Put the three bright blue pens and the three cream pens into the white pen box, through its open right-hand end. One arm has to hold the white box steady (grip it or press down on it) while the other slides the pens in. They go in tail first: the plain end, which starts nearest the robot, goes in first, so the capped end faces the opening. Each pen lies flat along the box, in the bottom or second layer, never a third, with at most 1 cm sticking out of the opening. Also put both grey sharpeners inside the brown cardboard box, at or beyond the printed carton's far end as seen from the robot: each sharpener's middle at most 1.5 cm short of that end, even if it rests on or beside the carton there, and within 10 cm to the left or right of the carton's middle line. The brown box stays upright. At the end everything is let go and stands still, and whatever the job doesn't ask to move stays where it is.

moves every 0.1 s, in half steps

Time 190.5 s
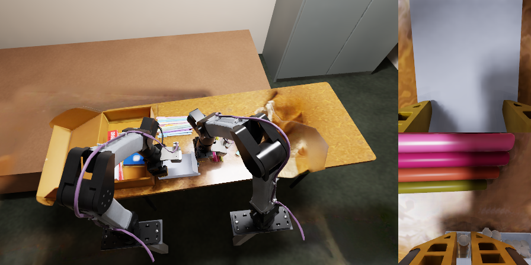C558 R495712352479598495516498401008 L462707340531595502510499400060

L495506497
L495506497
L495506497
R494500501499502506500 L495506497
R490502500498504509500 L495506497
R490502500498504509500 L495506497
R490502500500504508500 L495506497
R492502500500504508500 L495506497
R492502500500504508500 L495506497
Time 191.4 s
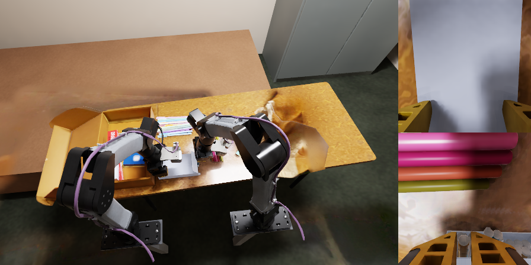C558 R495712352479598495516499401008 L462707340531595502510499400060

R493502497497504507514 L495506497
R493502497497504507507 L495506497
R493500497497502507500 L495506497
R492500500499502506500 L495506497
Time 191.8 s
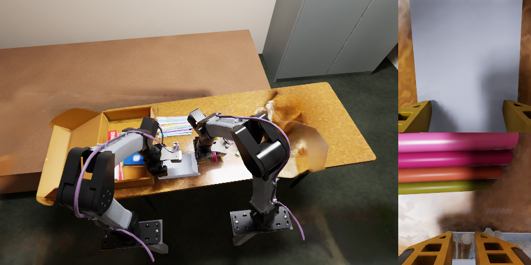C558 R495712352478597495515499401015 L462707340531595502510499400060

R493500497 L495506497
R494498499 L495506497
R494498499 L495506497
R500496498 L495506497
R506494499 L495506497
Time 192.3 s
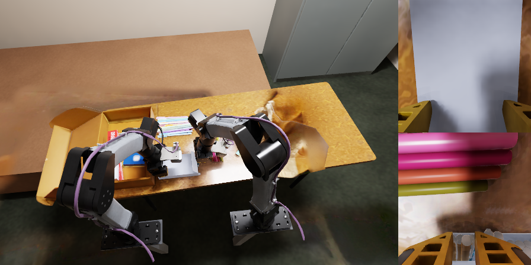C558 R495712352477597495513498401015 L462707340531595502510499400060

R512492497500496502500 L495506497
R516488498 L495506497
R515488501 L495506497
R513486501503496497500 L495506497
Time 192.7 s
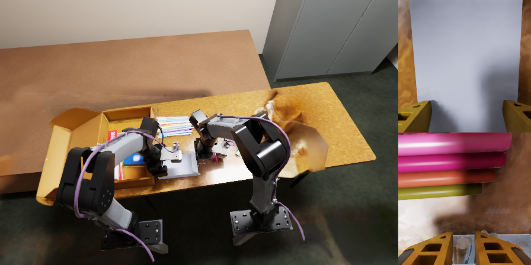C558 R495713351475597493514496401015 L462707340531595502510499400060

R511486504505496497500 L495506497
R511486504505496497500 L495506497
R513486503505498497500 L495506497
R511486504505498497500 L495506497
R511488504505498495500 L495506497
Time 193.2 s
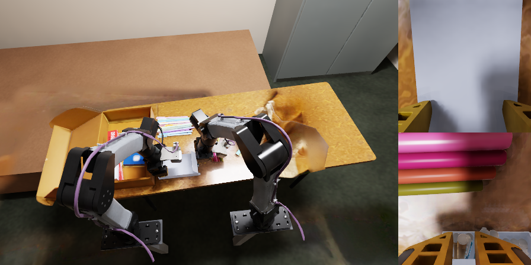C558 R495712351474596494515498401015 L462707340531595502510499400060

R513494501503498495500 L495506497
R512498499 L495506497
R510500500 L495506497
R508500498 L495506497
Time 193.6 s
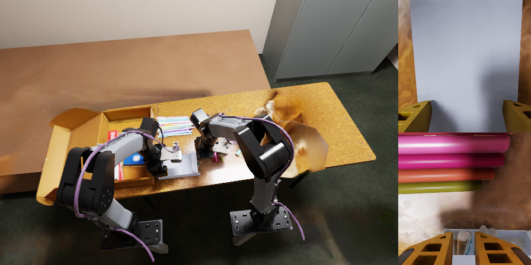C558 R495711351475597494516498401015 L462707340531595502510499400060

R506500501 L495506497
R502500502 L495506497
L495506497
L495506497
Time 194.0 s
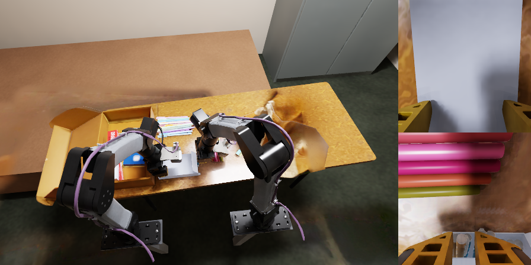C558 R496711351476597494516498401015 L462707340531595502510499400060

L495506497
L495506497
R508498490502498498492 L495506497
R517496478501494494492 L495506497
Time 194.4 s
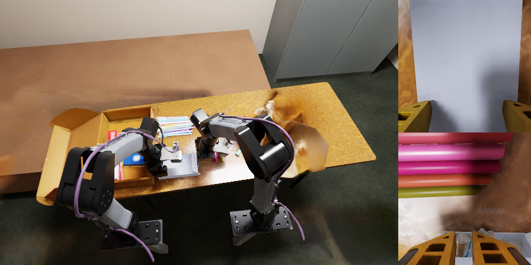C558 R497711351476597495516499401008 L462707340531595502510499400060

R521502465502490491500 L495506497
R519510457500488490500 L495506497
R512514464498490492500 L495506497
R503510477499492494500 L495506497
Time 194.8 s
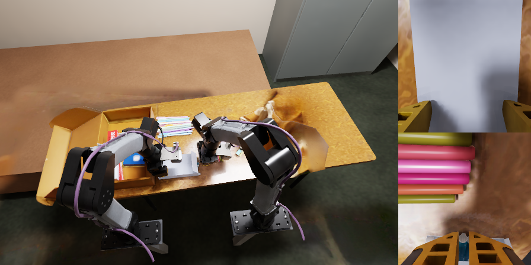C558 R499711346480598495519499402005 L462707340531595502510499400060

R499512488 L495506497
R500514492 L495506497
R498518492 L495506497
R496522493 L495506497
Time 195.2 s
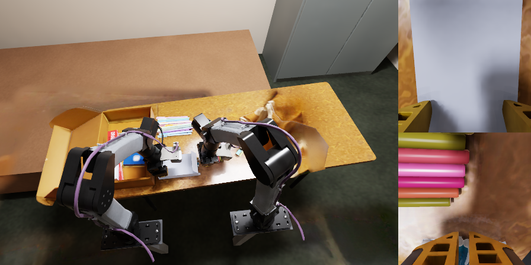C558 R500711346481598494520498402005 L462707340531595502510499400060

R495520495 L495506497
R493518497 L495506497
R485516499500498502500 L495506497
R479516499501500504500 L495506497
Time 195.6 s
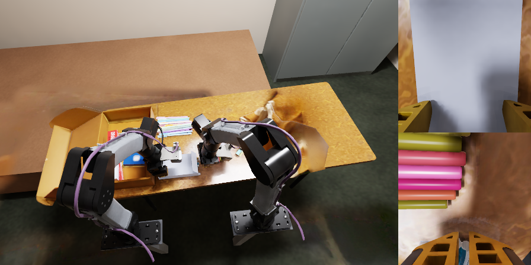C558 R500712345481598494520498402005 L462707340531595502510499400060

R472516496499500506500 L495506497
R470516496499500506500 L495506497
R472516496497502507500 L495506497
R472516496495504507500 L495506497
